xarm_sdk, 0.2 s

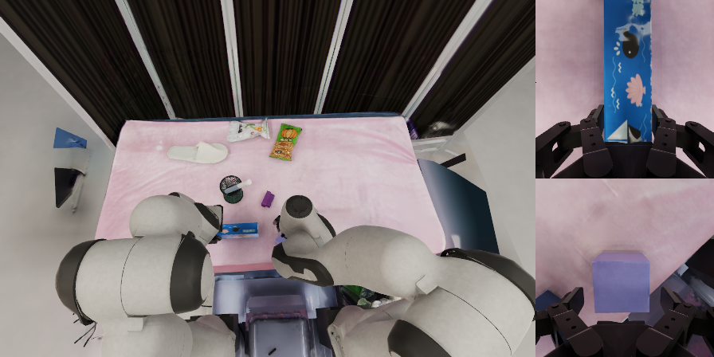R 303 -49 94, 0 1 -100, -74 -67 0, 85. L 363 221 34, 0 -26 -96, -100 2 0, 48. Camera 60 45 1087, 44 -3 -90, -6 -100 0
right.set_servo_cartesian([303.2, -49.2, 94.0, -179.9, 0.3, -47.9])
right.set_gripper_position(850)
left.set_servo_cartesian([362.7, 221.0, 33.8, -179.9, -15.3, -91.1])
left.set_gripper_position(481)

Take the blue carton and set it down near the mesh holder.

right.set_servo_cartesian([304.7, -48.3, 58.1, -179.9, 0.2, -47.8])
left.set_servo_cartesian([361.6, 221.6, 35.3, -180.1, -15.4, -91.1])
left.set_gripper_position(662)
